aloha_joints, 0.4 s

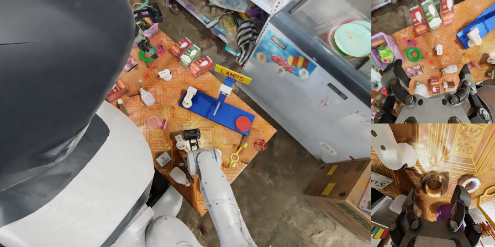R joints -59 -38 22 -120 -50 12 71, 240 -145 31, 10 14 -98, 81 -59 0, 91. L joints 76 -47 -88 -120 41 3 -86, 410 297 231, 44 -16 -88, -34 -94 0, 121. Camera 128 -177 925, 20 19 -96, 71 -71 1
[1.325, -0.816, -1.542, -2.100, 0.710, 0.055, -1.505, 1.00, -1.025, -0.670, 0.380, -2.095, -0.874, 0.212, 1.247, 0.75]

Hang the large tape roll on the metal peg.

[1.325, -0.816, -1.542, -2.100, 0.710, 0.055, -1.505, 1.00, -1.003, -0.686, 0.339, -2.056, -0.875, 0.217, 1.218, 0.75]
